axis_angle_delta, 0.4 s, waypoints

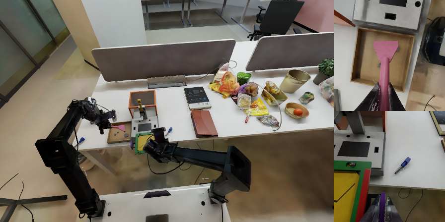R 279 -43 133, 77 2 -64, 3 -100 1, 6. L 410 267 134, 13 -34 -93, -98 -20 -6, 14. Camera -89 -68 831, 64 -3 -77, -9 -100 -3

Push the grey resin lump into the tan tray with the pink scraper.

right position: 0.0 0.0 0.0; rotation: -0.52 0.73 -0.45 0.1; gripper: 0.0
left position: 0.2 5.9 -0.5; rotation: -0.49 -0.36 0.79 28.5; gripper: 0.0
